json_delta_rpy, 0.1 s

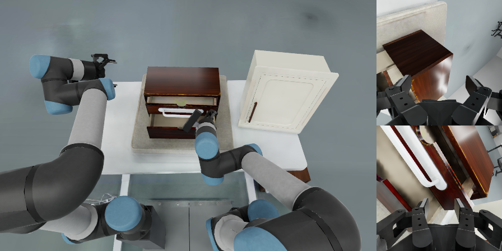R 394 -47 243, 79 -5 -61, 49 -55 68, 42. L 526 344 363, 52 -57 -63, 77 0 64, 85. Camera -146 23 1050, 53 1 -85, 2 -100 1

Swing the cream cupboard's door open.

{"right": {"position": {"x": 3.6, "y": -17.8, "z": -2.2}, "rotation": {"roll": 4.0, "pitch": 0.1, "yaw": -3.6}}}
